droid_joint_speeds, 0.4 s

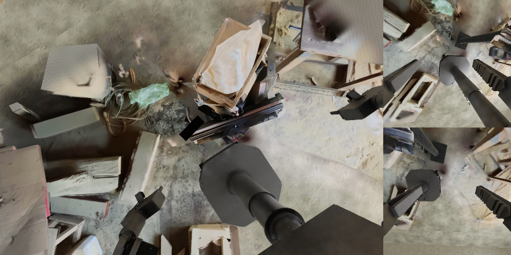R joints 146 -51 41 118 72 -115 -117, 299 -440 1235, 2 1 -100, 2 -100 -1, 78. L joints -119 -66 129 -114 -44 105 -58, 408 367 1200, 11 -20 -97, 9 -97 21, 78. Camera 524 109 2029, 3 -2 -100, -54 -84 0

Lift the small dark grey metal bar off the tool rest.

[0.00, 0.00, 0.00, 0.00, 0.00, 0.00, 0.00, 0.01, 0.54, -0.61, -0.16, 0.14, 0.69, -0.92, -0.27, 0.01]
